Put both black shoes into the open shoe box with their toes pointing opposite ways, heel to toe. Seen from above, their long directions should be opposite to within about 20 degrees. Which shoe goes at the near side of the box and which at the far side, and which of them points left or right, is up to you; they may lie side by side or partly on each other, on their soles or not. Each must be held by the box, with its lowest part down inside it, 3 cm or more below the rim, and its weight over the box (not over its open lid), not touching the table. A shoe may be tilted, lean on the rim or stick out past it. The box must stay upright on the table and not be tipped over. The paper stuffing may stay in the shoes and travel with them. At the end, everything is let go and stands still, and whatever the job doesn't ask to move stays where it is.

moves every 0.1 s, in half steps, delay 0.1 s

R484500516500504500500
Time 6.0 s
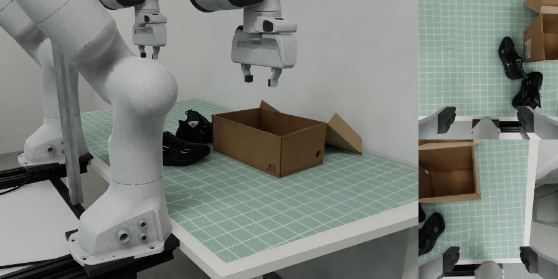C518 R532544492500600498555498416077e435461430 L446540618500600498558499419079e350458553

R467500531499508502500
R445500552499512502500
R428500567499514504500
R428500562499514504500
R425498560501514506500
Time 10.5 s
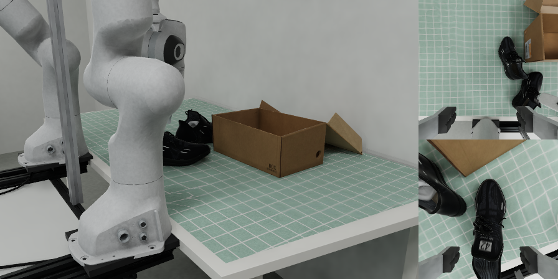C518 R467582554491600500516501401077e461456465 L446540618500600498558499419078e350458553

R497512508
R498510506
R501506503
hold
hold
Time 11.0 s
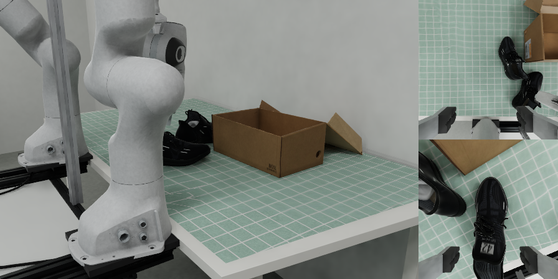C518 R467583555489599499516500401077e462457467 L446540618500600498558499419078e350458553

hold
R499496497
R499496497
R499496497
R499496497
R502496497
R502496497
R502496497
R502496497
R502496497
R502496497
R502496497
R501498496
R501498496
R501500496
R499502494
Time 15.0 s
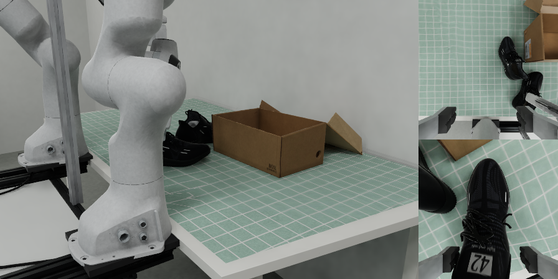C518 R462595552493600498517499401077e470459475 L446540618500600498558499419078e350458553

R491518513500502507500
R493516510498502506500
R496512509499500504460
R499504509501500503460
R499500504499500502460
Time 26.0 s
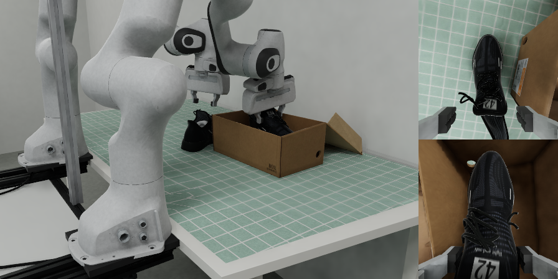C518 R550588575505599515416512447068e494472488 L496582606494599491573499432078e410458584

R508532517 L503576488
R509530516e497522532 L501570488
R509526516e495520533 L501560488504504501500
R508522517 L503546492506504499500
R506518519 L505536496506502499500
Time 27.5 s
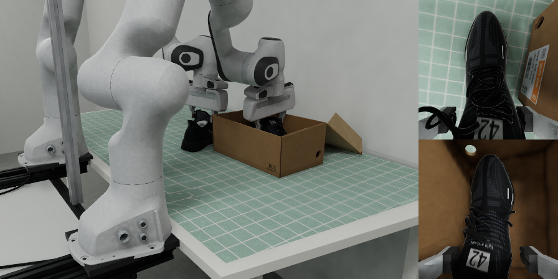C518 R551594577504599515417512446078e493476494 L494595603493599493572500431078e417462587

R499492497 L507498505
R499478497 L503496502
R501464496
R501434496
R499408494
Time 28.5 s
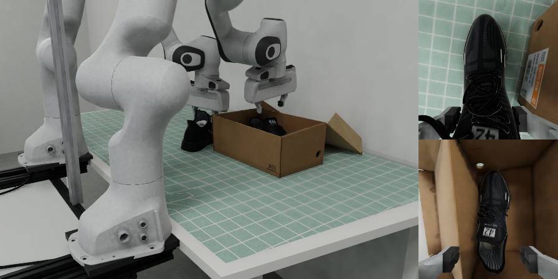C518 R552576578504599515417511445078e488470488 L496595604493600493572500430066e418462587

R490400464 L497498498500500500460
R493408454
R494426431496502499500
R493444408493502500500
R491460392493500500500
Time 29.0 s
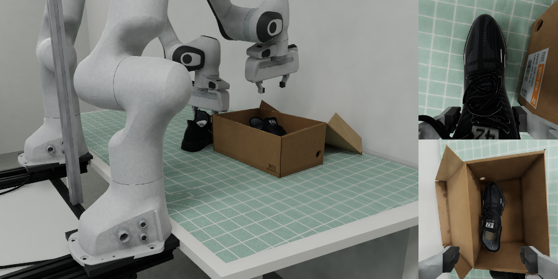C518 R552561574502599514416510446078e483464480 L496595604493600493572500430066e418462587

R489476381492500497500 L497488498
R488484373493500495500 L497480498
R486492372493498495500 L497472498
R484494371493498495500 L498450499
R484494371493498495500 L500430500
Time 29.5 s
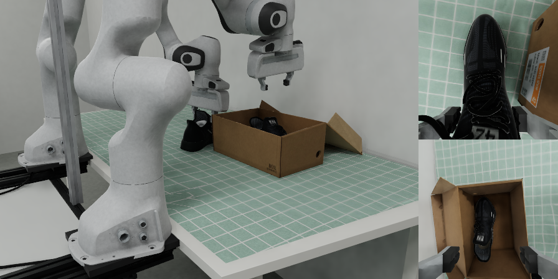C518 R552558556501599511416507446078e479459470 L495595603492599493572501430066e416462586

R485494376495498497500 L502414501
R485494376495498497500 L503398499499494497490
R485496376495498497500 L502386497498490496490
R483496377493498495500 L503382495498486496490
R481496376493498495500 L506380492497478498490
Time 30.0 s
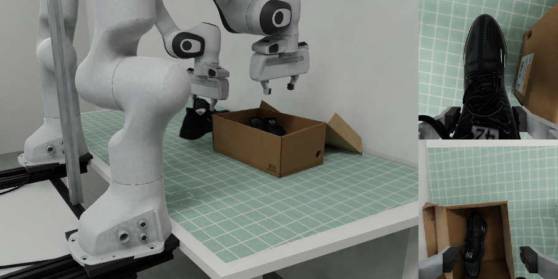C518 R552558540500600509416505446078e476456460 L494582604491600495573503432066e410458583

R481494376493498495500 L508380491495470497490
R481494378495498497500 L510386490495468497490
R480494377495496497500 L519396479493466495490
R480496377495496497500 L529406469493464495490
R480496380495496497500 L536414462493464495490
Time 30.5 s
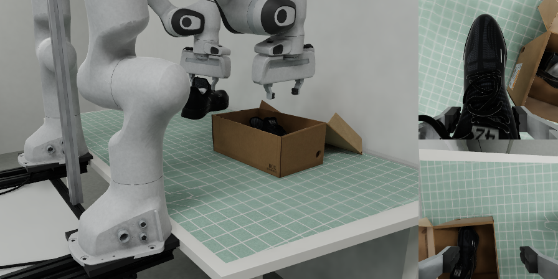C518 R551558522499600506416502446078e471455449 L495564604492600496584505445066e400454578

R480496380495498497500 L551428447492464497490
R480496380493498495500 L562440438492464497490
R478496383495498494500 L567450434492464497490
R477498388495498494500 L576464428492462497490
R478498390495498497500 L582478426491462499490
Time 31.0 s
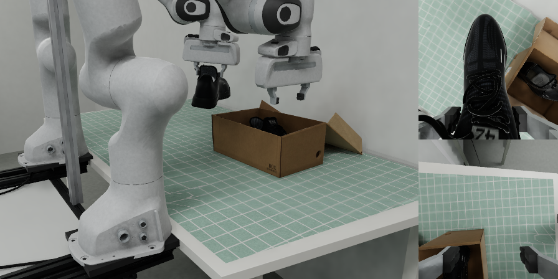C518 R551558503498600502416500446078e465455439 L502553596493600496594505466066e398453575

R477498402495496497500 L581488432490466500490
R480498430496496495500 L585496432488464499490
R482498456497496493500 L588498432488462499490
R481500475497498493500 L582498437490466500490
R484502482496498495500 L585496432490466500490
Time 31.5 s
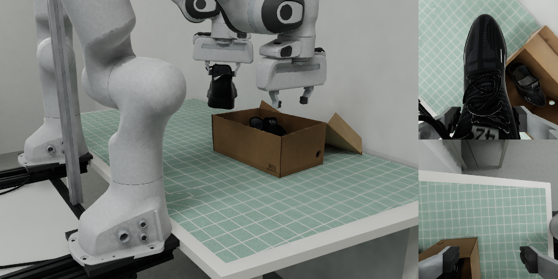C518 R550557491498600502416499446078e460456433 L514552583495600494599505491066e405456576

R485502483496498495500 L587494429490464500490
R488502482496498495500 L582492437490466500490
R487500484497498493500 L584492434492466502490
R491498489 L587492433492464502490
R493496495 L582492440492468502490
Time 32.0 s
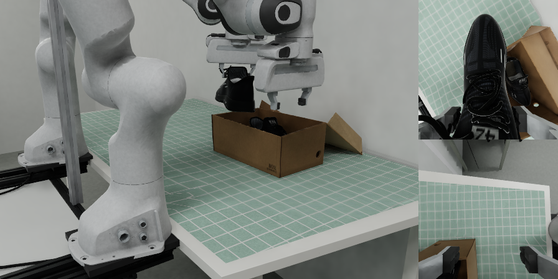C518 R549558489499600499418499443078e458456431 L525552571496600492599505514066e414459576

R497496501 L581494442494470501490
R502500504 L574496449494472501490
R504502505 L568496454494474501490
R505504503 L559496463496478502490
R505504503 L549496475497484501490
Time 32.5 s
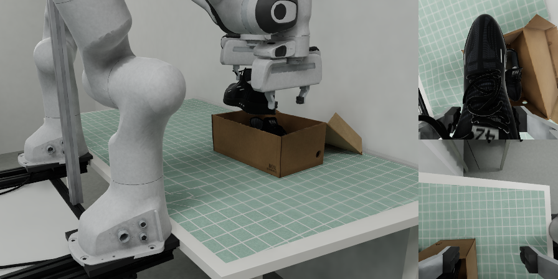C518 R548557489501600501417501444078e456456429 L535553561497599489594507532066e422463575

R504504501 L544496482497486501490
R504504501 L539496485498488499490
R504504501 L535496488498488499490
R504504501 L534496489498490499490
R504504501 L532496488498490499490
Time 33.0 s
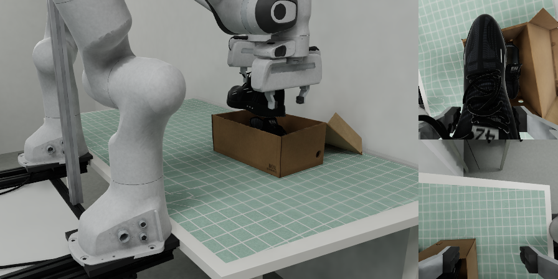C518 R548557489501600501417501444078e456456429 L539554557497599488591508540066e426466575

R504504501 L534498489498490499490
R504504501 L533498491498490499490
R504504501 L529496493498494499490
R504502501 L526494498
R504500501 L522492500
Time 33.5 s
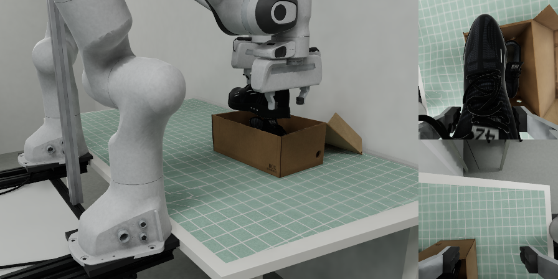C518 R548557489501600500417501445078e457456430 L541554555497599487589508545066e428467575

R504498501 L519492504
R504496501 L518492502
R504496501 L516492501
R503496502 L512496501
L506498499
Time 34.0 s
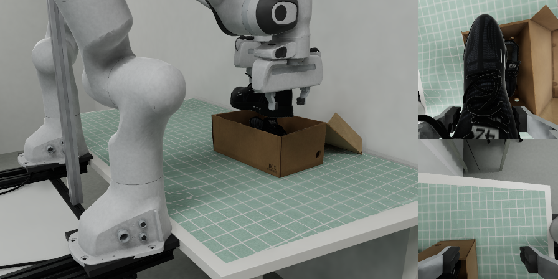C518 R548557489501600500417501445078e457456430 L543553556498599487589508546066e429468575

hold
hold
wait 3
L501514498503502499490
L505528496
L505558496
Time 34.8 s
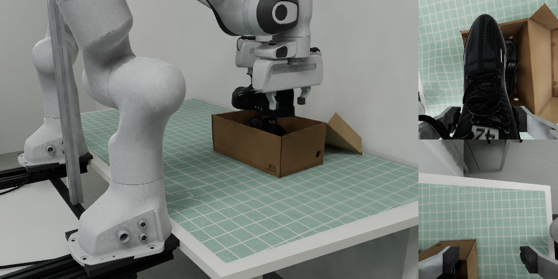C518 R549557489501600500417501445078e457456430 L544554555498599487589508545066e431469575

L505584496
L507582497
L503590499
L500592500
L497570501
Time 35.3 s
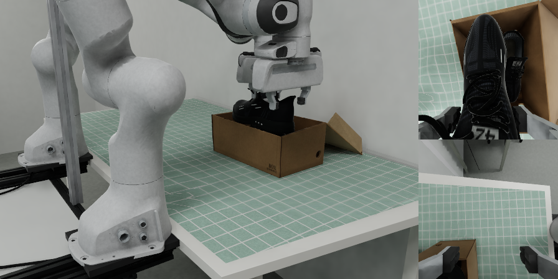C518 R548557489501600500417501445078e457456430 L545568555496599488589509545066e435473574

L494568501
L493566500
L493564500
L495570504
L495568507
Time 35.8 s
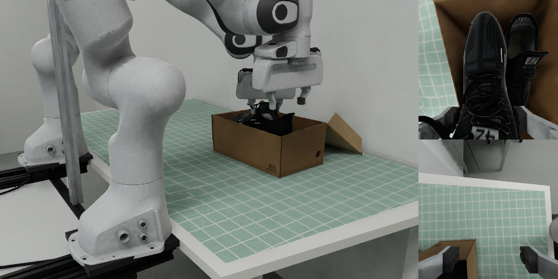C518 R548557489501600500417500445078e457456430 L544578554496599488589509545066e438477574

L498560506
L498548506
L499538504
L499528504
L499524504
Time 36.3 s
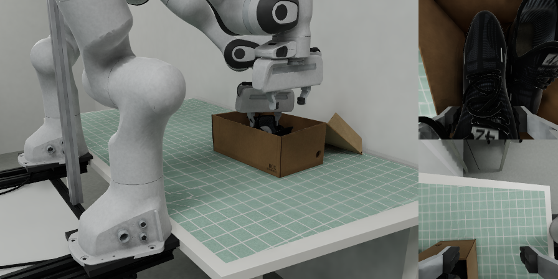C518 R548557489501600500417500445078e457456430 L544588554496599488589510545066e441480574

L501520506502502494490
L501520506502502494490
L501520506502502494490
L501520506502502494490
L501520506502500494514
L501520506502500494513
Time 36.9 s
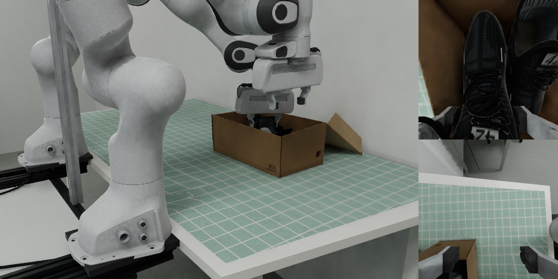C518 R548557489501600500417500444078e457456430 L544589554496599488589509545066e442481574

L500518507501500496513
L498516506499500497505
L496508502
L497504501
L497504501
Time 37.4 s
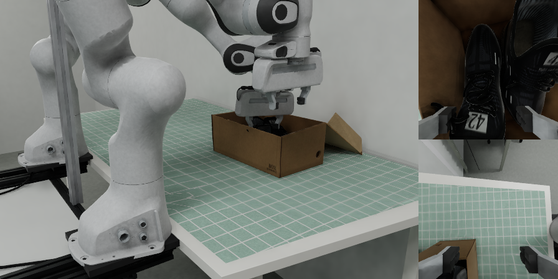C518 R548557489501600500417500444078e457456430 L544590554497599489589507545077e442481574

L497504501
L497504501
L497492501
L497478501
L497450501
L497420501
L494386501
L490360500
L487354498
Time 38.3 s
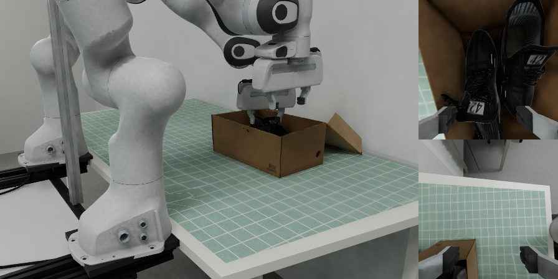C518 R548557489501600500417500444078e457456430 L546580555500599489590505544077e439478574

L485360497
L483402496497498505500
L483444493494498505500
L484476491494496505500
L485492490493496507500
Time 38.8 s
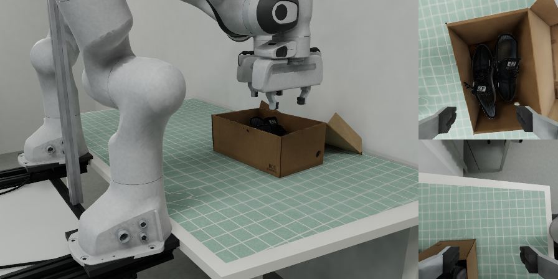C518 R548557489501600500417500444078e457456430 L546563556501600491590503543077e433471573

L485494490493496507500
L485494490493496507500
L490494490492496504500
L493492493493496503500
L495492494
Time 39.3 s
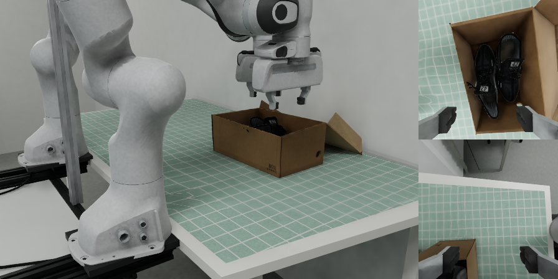C518 R548557489501600500417500444078e457456430 L544564555498599489589506544077e433471573

L497492498
L497492501
L497494501
L497496501
hold
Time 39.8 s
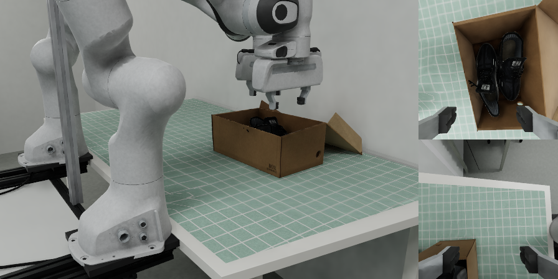C518 R548557489501600500417500445078e457456430 L544563554498599488589507545077e433471574

hold
hold
hold
hold
hold
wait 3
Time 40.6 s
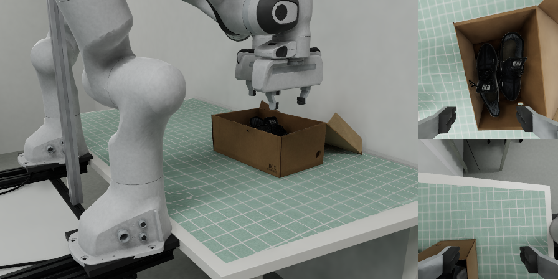C518 R548557489501600500417500444078e457456430 L544563554498599488589508545077e432471574

hold
hold
hold
hold
hold
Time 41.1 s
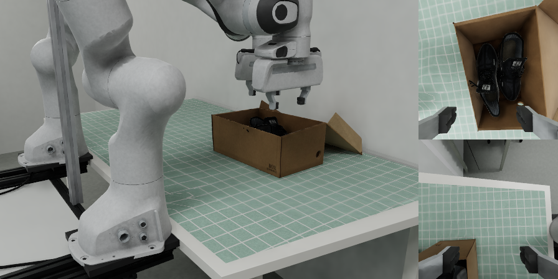C518 R548557489501600500417500444078e457456430 L544563554498599488589508545077e432471574

hold
hold
hold
hold
hold
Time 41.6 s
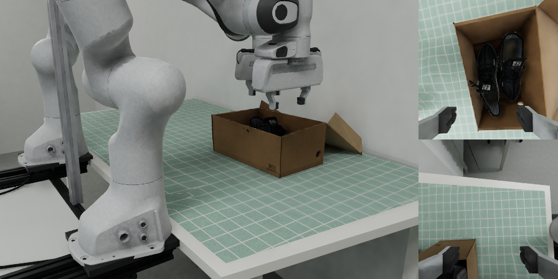C518 R548557489501600500417500444078e457456430 L544563554498599488589508545077e432471574

done
